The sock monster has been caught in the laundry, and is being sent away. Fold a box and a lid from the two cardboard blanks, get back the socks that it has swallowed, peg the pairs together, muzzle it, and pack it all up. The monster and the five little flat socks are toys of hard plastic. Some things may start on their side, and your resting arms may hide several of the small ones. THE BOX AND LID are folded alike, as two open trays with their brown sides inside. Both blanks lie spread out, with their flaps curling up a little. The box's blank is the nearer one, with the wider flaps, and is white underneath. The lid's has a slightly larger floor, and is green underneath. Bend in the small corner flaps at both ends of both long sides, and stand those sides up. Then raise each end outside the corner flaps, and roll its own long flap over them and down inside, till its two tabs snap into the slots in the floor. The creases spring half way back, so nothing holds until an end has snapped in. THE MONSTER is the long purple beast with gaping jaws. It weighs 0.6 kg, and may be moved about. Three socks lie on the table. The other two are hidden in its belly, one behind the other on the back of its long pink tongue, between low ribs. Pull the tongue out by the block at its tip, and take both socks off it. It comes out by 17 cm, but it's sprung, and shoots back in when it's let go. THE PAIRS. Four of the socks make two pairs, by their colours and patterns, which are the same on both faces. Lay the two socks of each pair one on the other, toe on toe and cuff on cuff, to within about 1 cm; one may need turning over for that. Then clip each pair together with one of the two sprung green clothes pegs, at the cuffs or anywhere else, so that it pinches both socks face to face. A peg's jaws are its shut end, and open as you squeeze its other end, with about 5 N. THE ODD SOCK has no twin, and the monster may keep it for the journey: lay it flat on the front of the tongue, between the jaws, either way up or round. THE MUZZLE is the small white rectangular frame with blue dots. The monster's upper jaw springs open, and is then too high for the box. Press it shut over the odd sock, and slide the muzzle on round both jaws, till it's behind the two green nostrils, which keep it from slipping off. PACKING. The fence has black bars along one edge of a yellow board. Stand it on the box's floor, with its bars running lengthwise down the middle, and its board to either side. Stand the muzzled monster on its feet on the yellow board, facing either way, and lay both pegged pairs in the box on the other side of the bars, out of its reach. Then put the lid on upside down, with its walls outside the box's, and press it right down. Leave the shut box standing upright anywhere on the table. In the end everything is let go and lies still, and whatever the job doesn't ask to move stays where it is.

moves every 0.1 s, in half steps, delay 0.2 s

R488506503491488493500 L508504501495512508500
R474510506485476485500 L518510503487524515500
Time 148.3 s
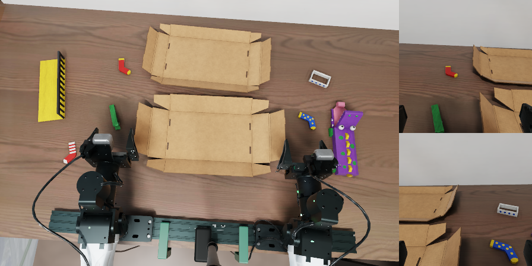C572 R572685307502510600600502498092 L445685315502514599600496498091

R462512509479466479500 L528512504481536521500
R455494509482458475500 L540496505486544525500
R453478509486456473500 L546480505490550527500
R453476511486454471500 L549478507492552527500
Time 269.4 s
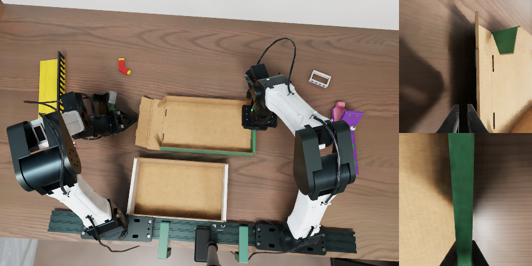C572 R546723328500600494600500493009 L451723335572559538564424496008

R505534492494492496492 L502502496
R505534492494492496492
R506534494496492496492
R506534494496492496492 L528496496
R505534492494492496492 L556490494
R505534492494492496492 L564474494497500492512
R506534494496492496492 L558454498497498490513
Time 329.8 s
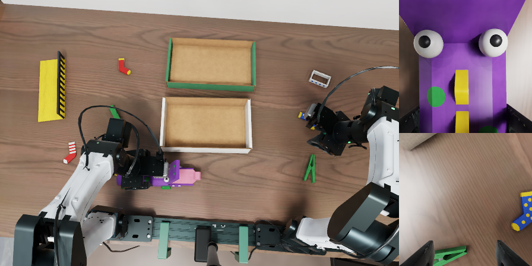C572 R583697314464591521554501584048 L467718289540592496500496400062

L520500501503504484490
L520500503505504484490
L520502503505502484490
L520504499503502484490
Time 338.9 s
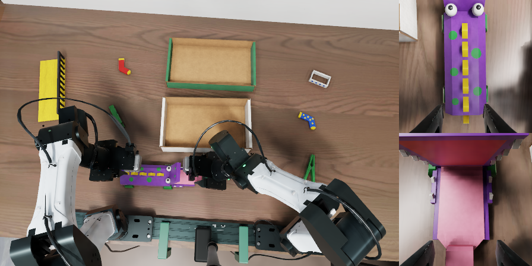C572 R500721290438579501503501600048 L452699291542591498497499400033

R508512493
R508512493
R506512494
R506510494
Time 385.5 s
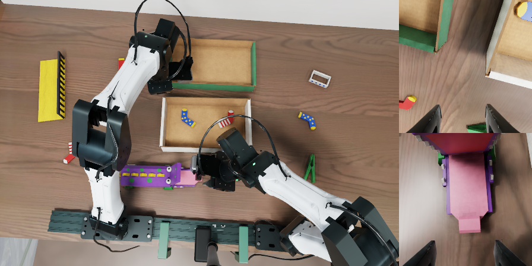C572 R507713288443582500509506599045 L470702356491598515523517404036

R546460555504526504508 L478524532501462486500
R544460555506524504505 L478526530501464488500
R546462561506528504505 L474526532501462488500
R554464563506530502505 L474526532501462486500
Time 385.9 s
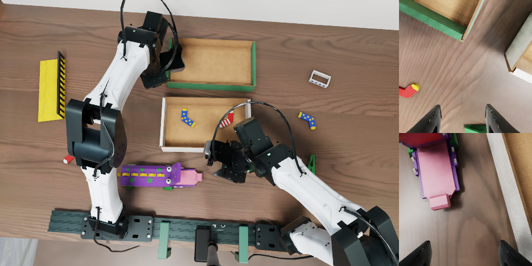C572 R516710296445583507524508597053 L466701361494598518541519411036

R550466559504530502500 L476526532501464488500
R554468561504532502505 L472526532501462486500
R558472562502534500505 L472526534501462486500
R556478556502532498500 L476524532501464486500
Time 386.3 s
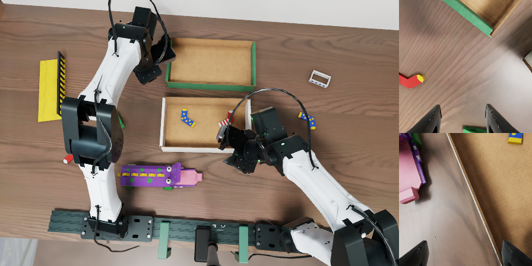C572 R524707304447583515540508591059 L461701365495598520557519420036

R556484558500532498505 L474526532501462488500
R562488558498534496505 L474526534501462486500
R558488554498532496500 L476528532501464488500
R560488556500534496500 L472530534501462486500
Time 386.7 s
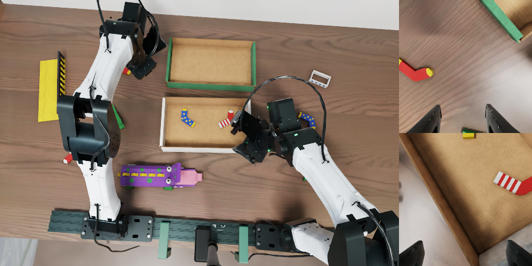C572 R533705313451584524555509583065 L457701369497597522570518431036

R564490560498536496500 L470532534501460486500
R562492556498534496500 L474532532501464486500
R564492558498534496509 L472534532501464486500
R566492560498536496509 L472534534503462486500
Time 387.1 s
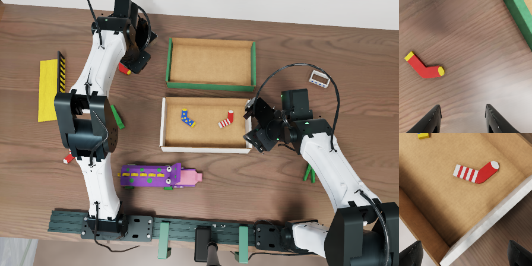C572 R542704321458585530570510571066 L452701374497597524582516445036

R562492554498534496500 L474534532501464488500
R564492554498536496500 L472538530501462486500
R568492558498538494500 L470540534501460486500
R566492554498534494500 L472540530501464486500
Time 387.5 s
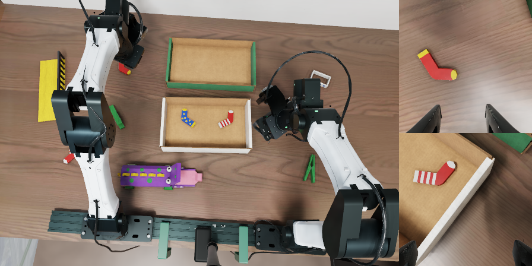C572 R551704330465587535581510558075 L447702378498596527591513461036

R568494554498536494507 L470544532501462486500
R572494557496538496507 L468544532501462486500
R568494552498536496500 L472544530501464486500
R570494553498538494500 L470546530501462486500
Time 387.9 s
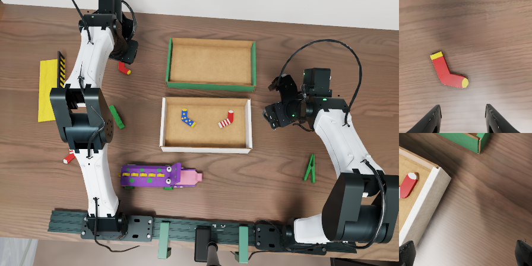C572 R560704338473589538590509542080 L442705383498595530597509477036

R572494555498538494500 L468548532503460486500
R568494554498536494500 L470546530503464486500
R572496551496538494507 L477564522499472488500
R574498553496540494507 L483580517497478490500
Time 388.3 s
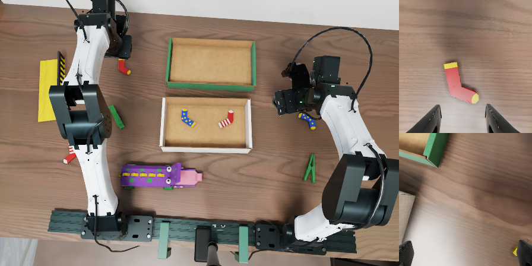C572 R570705347482590540596508525081 L438707388497595533600505495036

R572498551498536494500 L491584511495484492500
R574502551498538494500 L494574498494490494500
R578502553496540494500 L497562490492492495500
R571502549498538494500 L497554486490494497500
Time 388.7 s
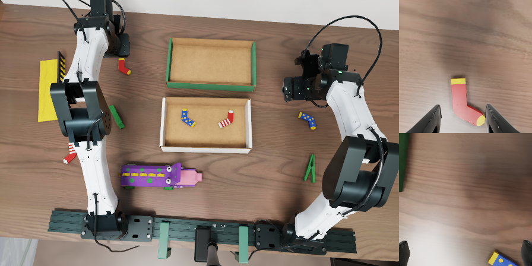C572 R579705355490591539599507507087 L435712392497593536600502505036

R575504549498540494500 L497548488490496497500
R577504549495540492500 L495548488490496497500
R573504547497538492500 L495548488490496497500
R575506547497538492500 L497548488490496497500
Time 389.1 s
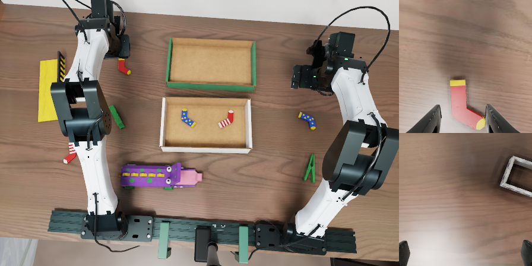C572 R588707363499593538599506489087 L435713392497593536600501506036

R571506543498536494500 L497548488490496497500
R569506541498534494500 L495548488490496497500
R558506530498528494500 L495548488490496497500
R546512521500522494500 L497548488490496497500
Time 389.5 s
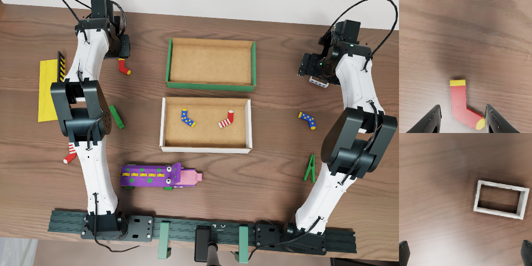C572 R597709371507594534596503472087 L435713392497593536600501506036

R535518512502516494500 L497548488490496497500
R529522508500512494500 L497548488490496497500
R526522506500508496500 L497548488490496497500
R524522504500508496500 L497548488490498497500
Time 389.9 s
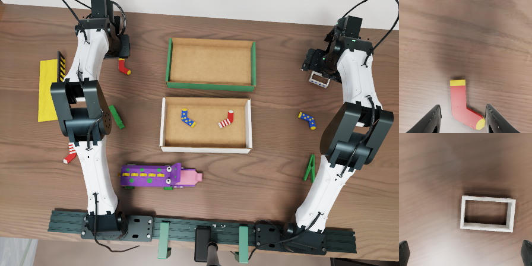C572 R601711375511594533593502464087 L435713392497593536600501506036

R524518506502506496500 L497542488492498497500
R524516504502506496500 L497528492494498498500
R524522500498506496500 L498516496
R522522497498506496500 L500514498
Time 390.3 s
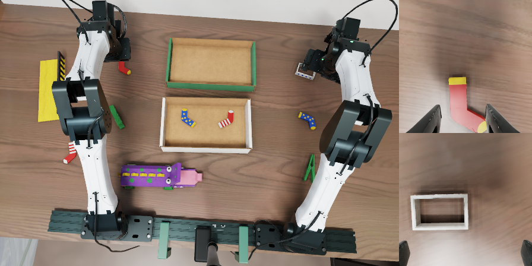C572 R602714376512594533592502462087 L435717391497594533600501507036

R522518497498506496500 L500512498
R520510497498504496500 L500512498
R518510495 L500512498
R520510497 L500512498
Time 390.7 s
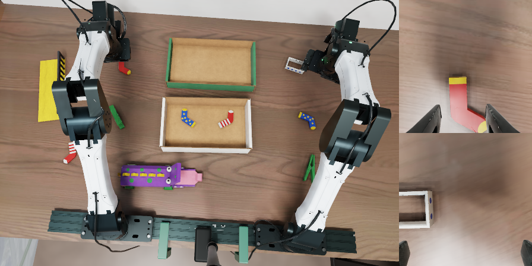C572 R602715376512594533592502461087 L435718391497594533600500507036

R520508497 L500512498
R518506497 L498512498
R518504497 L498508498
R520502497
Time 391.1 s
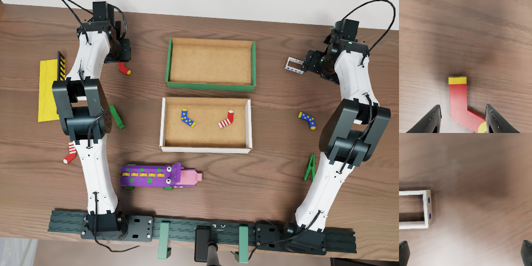C572 R602716376512594532592502461087 L435719390497595532600500507036

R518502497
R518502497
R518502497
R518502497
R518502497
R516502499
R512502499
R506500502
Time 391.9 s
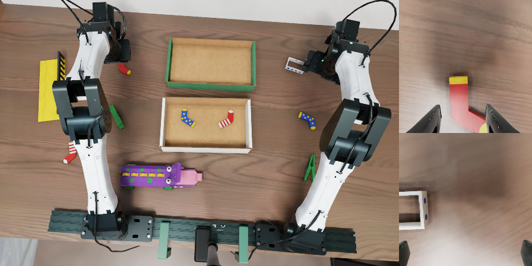C572 R604716376513594532592501460087 L434719390497595532600500508036

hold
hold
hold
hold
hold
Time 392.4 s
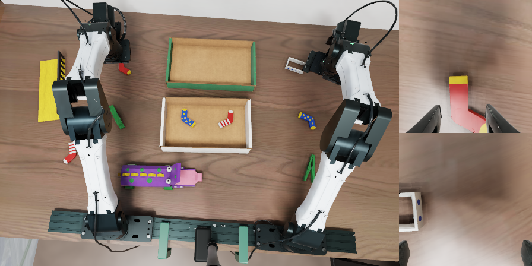C572 R605717376514594531591500459087 L435719390497595532600500508036

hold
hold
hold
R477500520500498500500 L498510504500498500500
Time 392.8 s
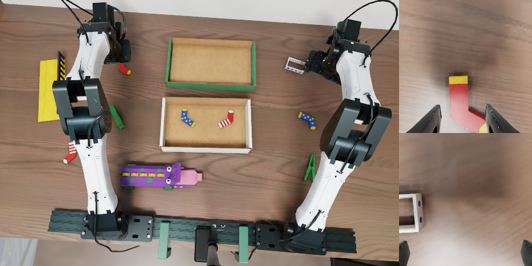C572 R605716376514594532591500459087 L435719390497595532600500508036

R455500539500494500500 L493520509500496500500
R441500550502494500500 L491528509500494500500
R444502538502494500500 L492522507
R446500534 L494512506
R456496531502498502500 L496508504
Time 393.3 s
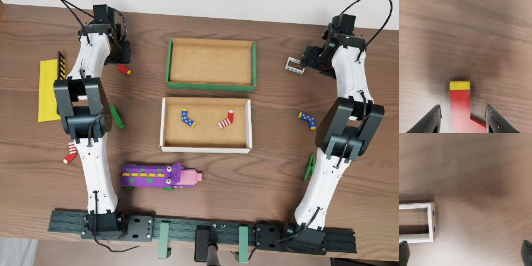C572 R601717381514594532592499461087 L434723391497595531600500509036

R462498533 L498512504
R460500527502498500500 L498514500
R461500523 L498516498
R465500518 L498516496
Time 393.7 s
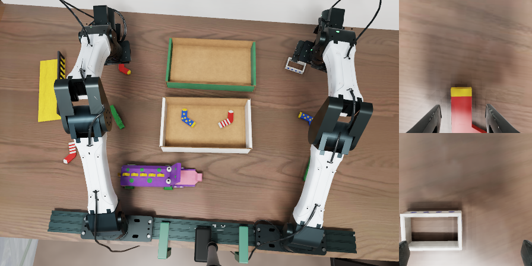C572 R596716386513594532593500463087 L434724392497594533600500510036

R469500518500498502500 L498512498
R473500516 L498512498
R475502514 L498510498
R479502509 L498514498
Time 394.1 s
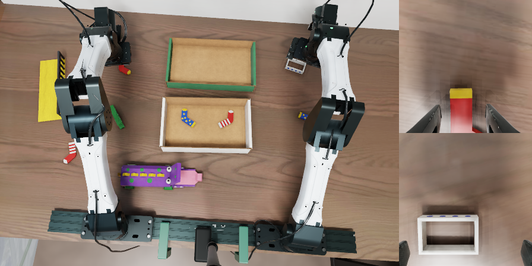C572 R593716388513594532593499464087 L434725392497595532600500510036

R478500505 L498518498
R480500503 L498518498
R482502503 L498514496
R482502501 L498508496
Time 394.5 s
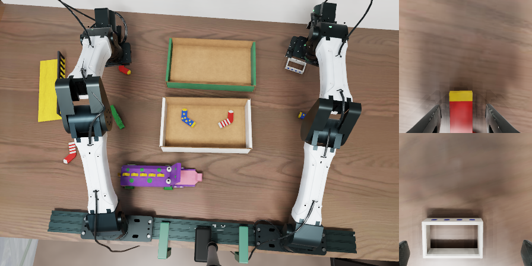C572 R592716389513594532593499464087 L434726392497594533600500510036

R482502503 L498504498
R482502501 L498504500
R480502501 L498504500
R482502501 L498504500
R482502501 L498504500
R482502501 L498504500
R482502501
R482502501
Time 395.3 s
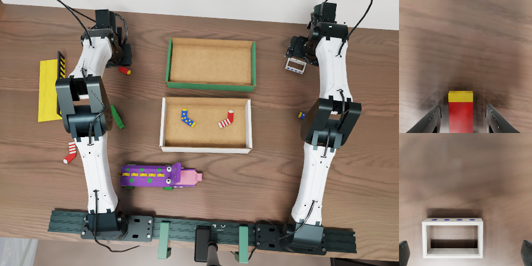C572 R592716389513594532593499464087 L434728392497595532600500510036

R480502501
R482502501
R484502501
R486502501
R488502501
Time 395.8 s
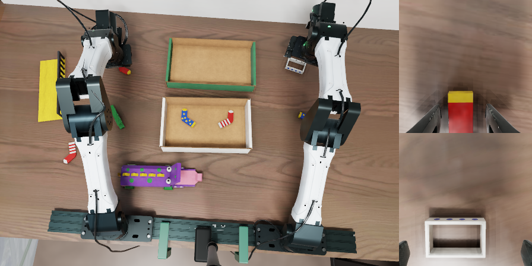C572 R591716390513594532593500464087 L434728391497595532600500510036

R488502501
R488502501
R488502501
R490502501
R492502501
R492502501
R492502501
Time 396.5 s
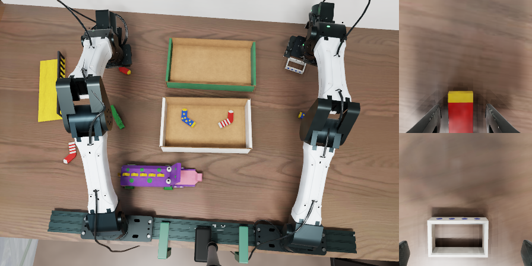C572 R591716390513594532593500464087 L434728391497595532599500510036

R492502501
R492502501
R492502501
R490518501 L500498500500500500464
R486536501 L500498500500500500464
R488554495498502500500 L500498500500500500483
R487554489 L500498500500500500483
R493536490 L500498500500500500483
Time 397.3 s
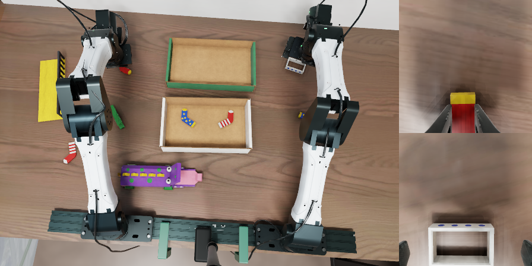C572 R590720391513593533593500464087 L434728392497595532599500510018

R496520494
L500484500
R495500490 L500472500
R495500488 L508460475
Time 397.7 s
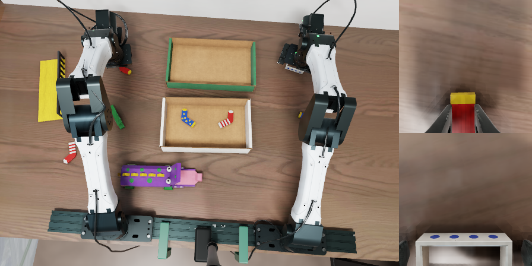C572 R589728391513593533593500464087 L434728392497595532599500510018

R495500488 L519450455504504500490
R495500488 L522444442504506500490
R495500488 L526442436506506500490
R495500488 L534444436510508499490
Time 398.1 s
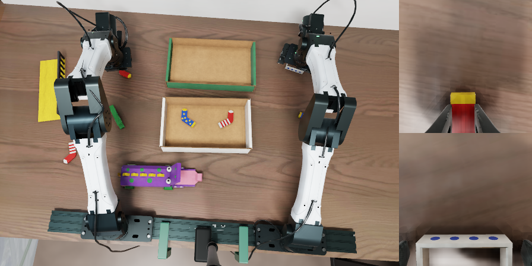C572 R589728391513593534593500464087 L434728386497596528599500510018

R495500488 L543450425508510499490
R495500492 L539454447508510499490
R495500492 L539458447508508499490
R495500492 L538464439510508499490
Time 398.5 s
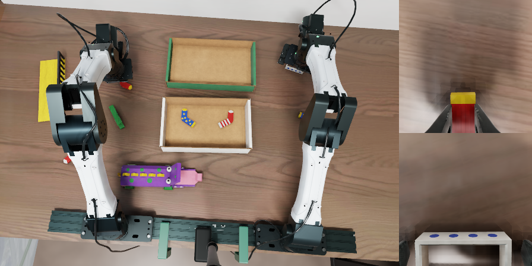C572 R589728391513593534593500463087 L437725374498596528600500509018

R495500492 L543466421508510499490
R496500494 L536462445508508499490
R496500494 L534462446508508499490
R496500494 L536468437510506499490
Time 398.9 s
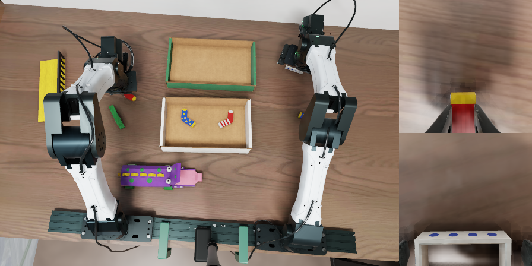C572 R589728390513593533593500463087 L441724364499596528600500506018

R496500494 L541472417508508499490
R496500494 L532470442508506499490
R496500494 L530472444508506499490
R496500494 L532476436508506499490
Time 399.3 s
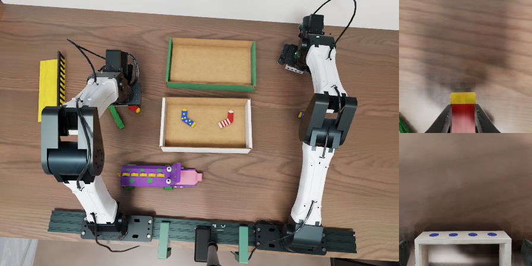C572 R589728390513593533593500463088 L446723353500596529600500502018

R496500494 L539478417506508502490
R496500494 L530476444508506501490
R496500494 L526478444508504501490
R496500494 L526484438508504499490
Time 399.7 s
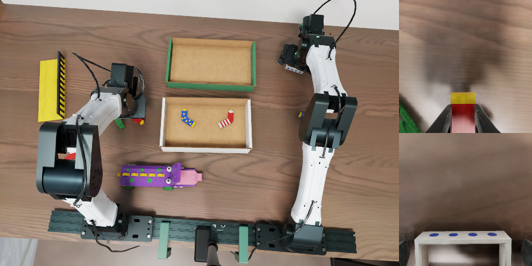C572 R589728390513593533593500463088 L450722342501596529600499499018

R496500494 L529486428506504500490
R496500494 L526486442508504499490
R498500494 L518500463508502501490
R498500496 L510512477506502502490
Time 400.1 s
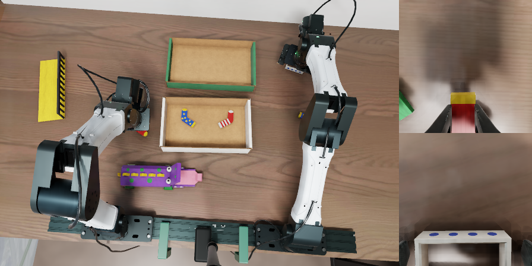C572 R589728390513593533593500463088 L454721333501596529600499497018

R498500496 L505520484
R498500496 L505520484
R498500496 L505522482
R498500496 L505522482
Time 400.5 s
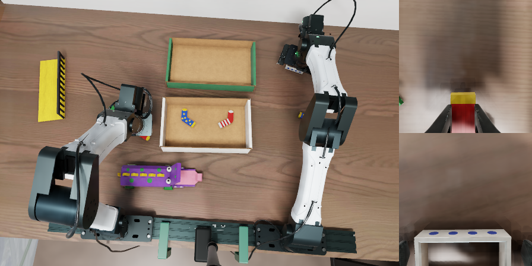C572 R589728390513593533593500463088 L455723331502595532600499497018

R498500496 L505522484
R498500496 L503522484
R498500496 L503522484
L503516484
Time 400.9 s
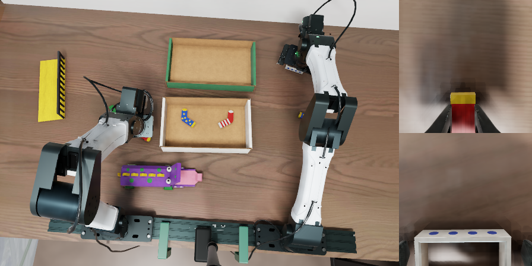C572 R589728390513593533593500463088 L456726330501595532600499497018

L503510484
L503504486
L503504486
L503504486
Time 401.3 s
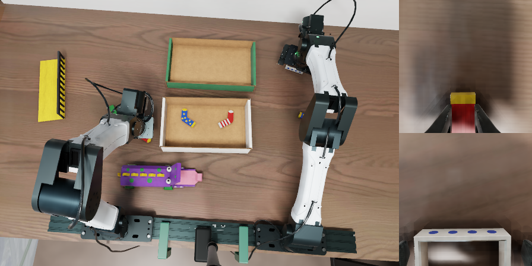C572 R589728390513593533593500463088 L456728330501595532600499497018

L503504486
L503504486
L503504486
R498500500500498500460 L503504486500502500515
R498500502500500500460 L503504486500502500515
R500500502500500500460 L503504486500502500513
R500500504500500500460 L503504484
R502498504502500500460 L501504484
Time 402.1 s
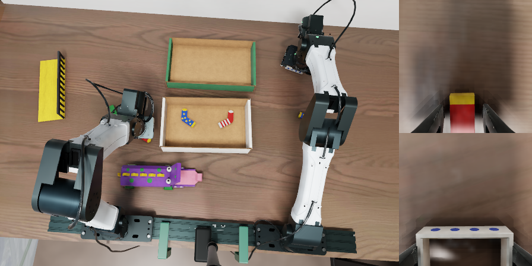C572 R588728389513594532593500463063 L456728330502595533600499497032

R502498506502500500460 L501504484
R502500504 L501504484
L501504484
L501504484
L501504484
L501494484
L501484484
R502478502 L501474486486502501500
R500458502 L503462492476502502500
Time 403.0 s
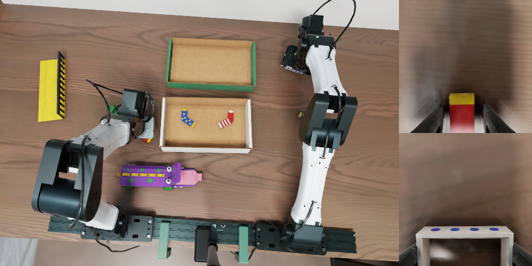C572 R588728389513594532593500463063 L456728330501595532600500497032

R497452478502486500490 L507452512474502500500
R493450462510472499490 L510454525474502498500
R496452464510474499490 L507470520482502497500
R495450456510468499490 L509472515482502495500
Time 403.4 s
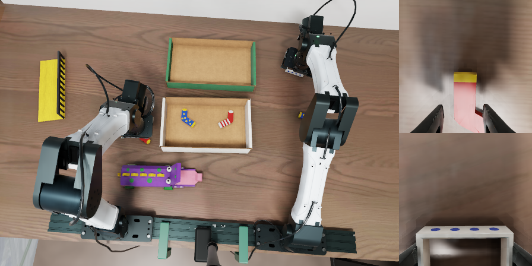C572 R588727385512595528594498466063 L455723327498599514600502497032

R497454452512464499490 L507470508474502496500
R499458454510466499490 L507472514478502495500
R503454454512464499490 L505472518480500495500
R503456450514462501490 L505468510474500496500
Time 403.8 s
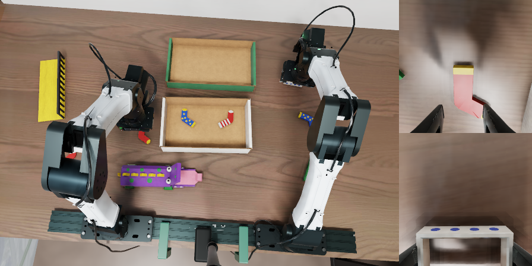C572 R584726373506596529598499482063 L456720327497600497600503497032

R503458456512466501490 L505472512478502495500
R501458456514464501490 L505474514478502493500
R497460450514460501490 L505472510472502494500
R497464454512464499490 L505476512478502493500
